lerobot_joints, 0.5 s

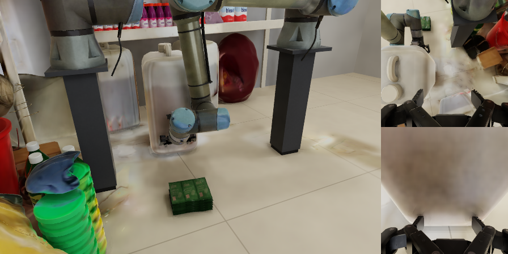R joints 174 -4 102 -188 -138 -89, 110 76 61, 75 -8 -66, -10 -99 0, 88. L joints -91 -74 -132 -74 90 6, 288 243 562, -16 2 -99, 10 99 0, 88. Camera -839 280 576, 88 -25 -42, -29 -96 -3
{"right_j1.pos": 174.5, "right_j2.pos": -3.7, "right_j3.pos": 101.7, "right_j4.pos": -188.1, "right_j5.pos": -138.5, "right_j6.pos": -88.8, "right_grip.pos": 100, "left_j1.pos": -90.9, "left_j2.pos": -73.9, "left_j3.pos": -131.8, "left_j4.pos": -74.1, "left_j5.pos": 90.3, "left_j6.pos": 5.8, "left_grip.pos": 100}

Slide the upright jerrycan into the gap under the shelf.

{"right_j1.pos": 170.9, "right_j2.pos": -6.7, "right_j3.pos": 105.1, "right_j4.pos": -192.4, "right_j5.pos": -136.0, "right_j6.pos": -93.7, "right_grip.pos": 100, "left_j1.pos": -90.9, "left_j2.pos": -73.9, "left_j3.pos": -131.8, "left_j4.pos": -74.1, "left_j5.pos": 90.3, "left_j6.pos": 5.8, "left_grip.pos": 100}
